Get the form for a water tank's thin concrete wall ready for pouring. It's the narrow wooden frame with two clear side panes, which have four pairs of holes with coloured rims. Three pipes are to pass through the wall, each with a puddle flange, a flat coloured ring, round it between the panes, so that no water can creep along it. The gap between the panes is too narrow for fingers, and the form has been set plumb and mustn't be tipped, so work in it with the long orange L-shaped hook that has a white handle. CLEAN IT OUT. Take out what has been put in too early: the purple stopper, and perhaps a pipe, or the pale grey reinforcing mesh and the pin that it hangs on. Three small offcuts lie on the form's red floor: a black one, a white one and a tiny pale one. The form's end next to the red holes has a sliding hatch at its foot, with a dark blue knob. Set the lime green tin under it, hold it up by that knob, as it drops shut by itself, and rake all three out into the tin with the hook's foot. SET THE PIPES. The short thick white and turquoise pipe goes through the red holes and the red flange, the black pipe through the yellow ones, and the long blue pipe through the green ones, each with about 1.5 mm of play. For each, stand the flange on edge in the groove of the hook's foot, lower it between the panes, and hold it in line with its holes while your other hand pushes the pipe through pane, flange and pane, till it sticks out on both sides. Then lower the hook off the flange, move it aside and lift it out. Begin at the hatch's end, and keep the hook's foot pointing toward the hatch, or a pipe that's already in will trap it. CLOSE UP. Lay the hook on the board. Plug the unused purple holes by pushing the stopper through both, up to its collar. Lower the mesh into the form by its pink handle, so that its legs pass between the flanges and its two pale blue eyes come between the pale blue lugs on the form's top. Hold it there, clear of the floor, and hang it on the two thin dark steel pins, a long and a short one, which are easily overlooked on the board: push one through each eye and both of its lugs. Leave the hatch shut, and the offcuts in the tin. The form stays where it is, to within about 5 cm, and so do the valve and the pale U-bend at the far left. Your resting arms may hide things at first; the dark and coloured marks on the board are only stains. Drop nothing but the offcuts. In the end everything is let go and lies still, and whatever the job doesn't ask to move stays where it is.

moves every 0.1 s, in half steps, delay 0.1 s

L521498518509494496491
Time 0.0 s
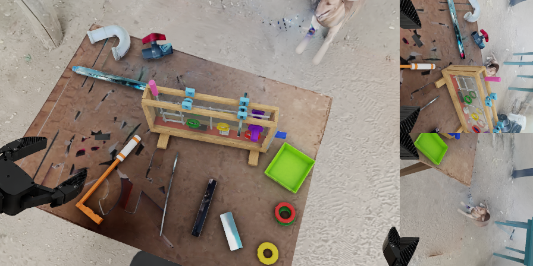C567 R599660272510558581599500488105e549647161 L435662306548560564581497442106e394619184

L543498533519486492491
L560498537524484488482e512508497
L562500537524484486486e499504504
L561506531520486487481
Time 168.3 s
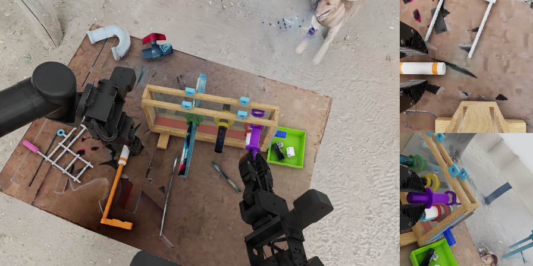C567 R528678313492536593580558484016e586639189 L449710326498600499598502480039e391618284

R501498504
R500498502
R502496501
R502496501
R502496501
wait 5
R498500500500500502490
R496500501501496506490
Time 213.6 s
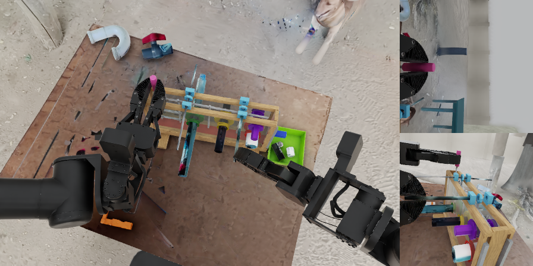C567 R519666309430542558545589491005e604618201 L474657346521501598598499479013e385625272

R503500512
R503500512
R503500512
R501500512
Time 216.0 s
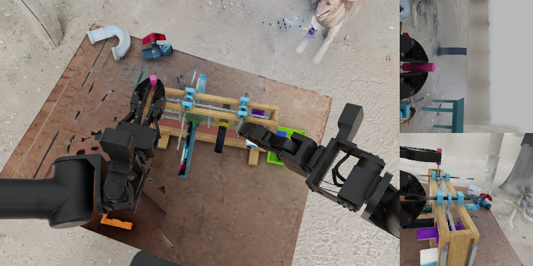C567 R521666324430542558545589491005e600619213 L474657346521501598598499479013e385625272

R501500512
R501500512
R500502510
R501502506
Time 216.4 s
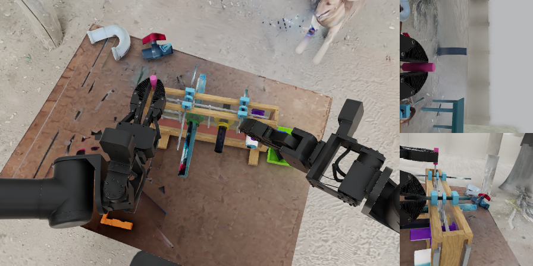C567 R522666326430542558545589491005e600619214 L474657346521501598598499479013e385625272

R500500502
R500500498500500500515
R500500498500500500515
R500500498500498500513
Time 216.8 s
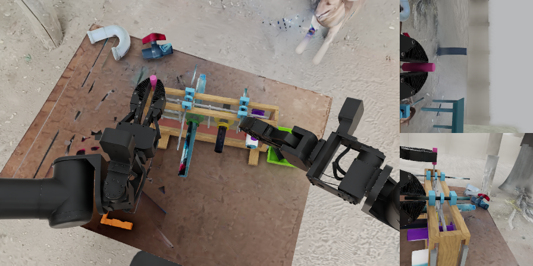C567 R522666326430541558545589491010e600619215 L474657346521501598598499479013e385625272

R500502498500498500506
hold
hold
hold
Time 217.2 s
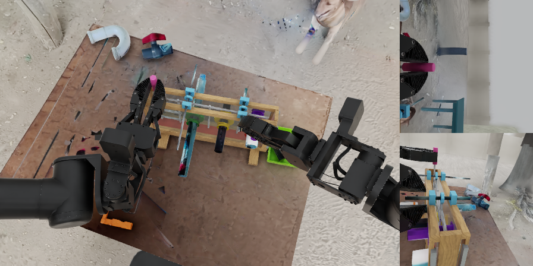C567 R522666326429542557545589491019e600619215 L474657346521501598598499479013e385625272

hold
R521486483 L500502500
R541474466
R536478477
R530474477500502498514 L502500500500500498538
R533462466498500500514 L502500500500500498538
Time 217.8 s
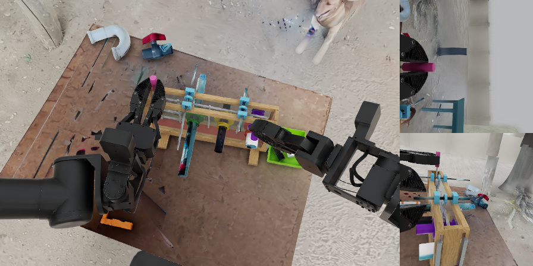C567 R528662322430542557545589491020e603615210 L474658346521501598598499480015e385625272

R549456464500500500511 L500502500500500500533
R548454466500500500521 L498502500500500500516
R546448467502500500518
R548448466501500498513
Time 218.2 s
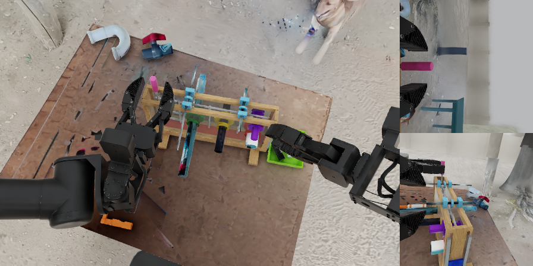C567 R536654315429542557545589490040e608609203 L474658346521501598598498479049e385625271

R532466478501500498505
R523474484 L495482481
R519476483 L493464463
R516482490 L492456455
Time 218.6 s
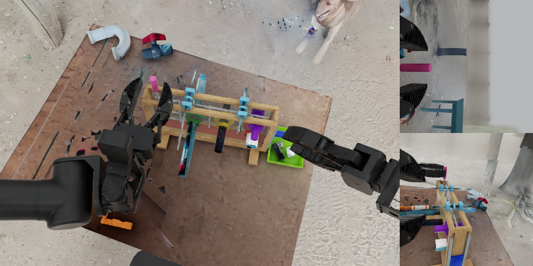C567 R542648310430542557546589491048e611604197 L473655344520501598598498480050e384623271

R505490497 L490458455
R498496499 L482456465
L476456475
L469460489
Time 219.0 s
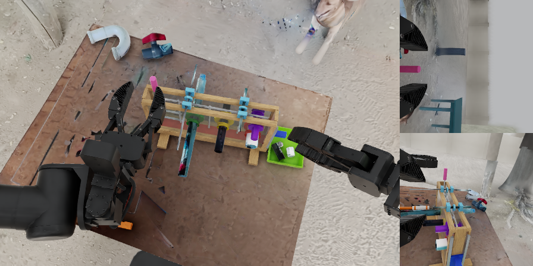C567 R543647309430542557546588491048e611603196 L470646337521501598598498480050e379617270

L469466497
L471470500
L485482499
L490486500
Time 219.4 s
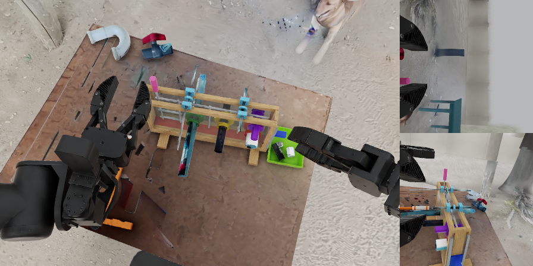C567 R543646309430542557546589491048e611603196 L464640336520501598598499480050e374609270

L488486501
L486486501
L488488501
L490490500
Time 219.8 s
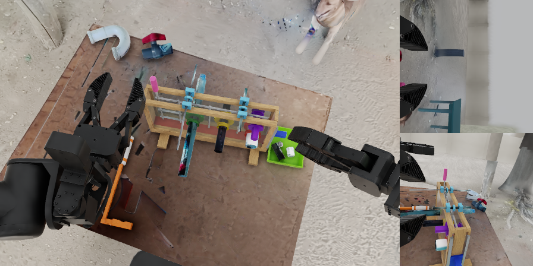C567 R543646309430542557546589491048e611602196 L462638336521501598598498479050e372605270

L492492500
L494492499
L494492499
L494492499
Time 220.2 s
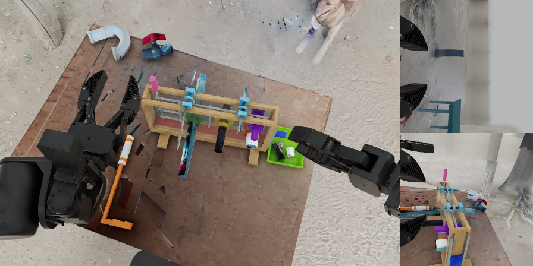C567 R543646309430542557546589491048e611602196 L460636336521501598598499479050e371603269

L496496501
hold
hold
hold
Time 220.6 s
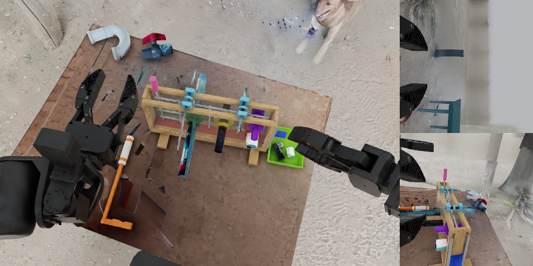C567 R543646309430542557546589491048e611602196 L459635336521501598598498479050e370602269

hold
hold
hold
hold
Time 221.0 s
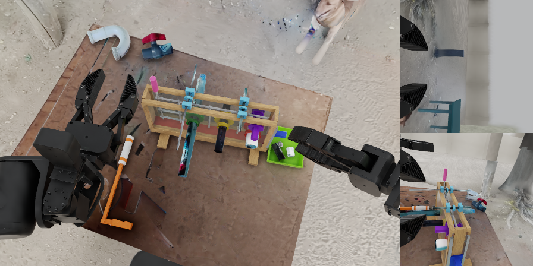C567 R543646309430542557546589491048e611602196 L459635336521501598598498479050e370602269

hold
hold
hold
hold
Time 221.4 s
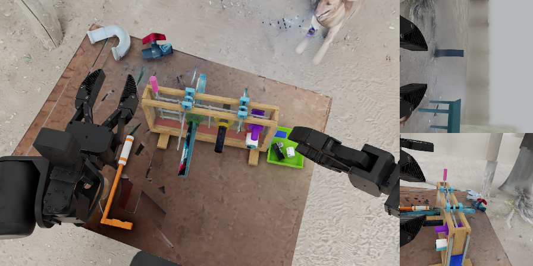C567 R543646309430542557546589491048e611602196 L460635336521501598598498479050e370602269

hold
hold
hold
hold
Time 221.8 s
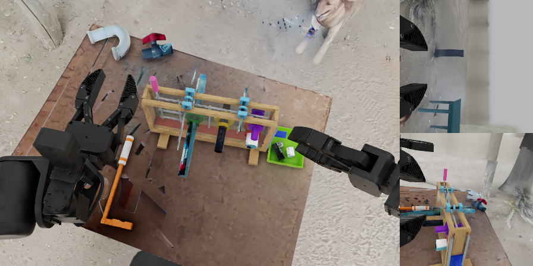C567 R543646309430542557546589491048e611602196 L460635336521501598598498479050e370602269

done
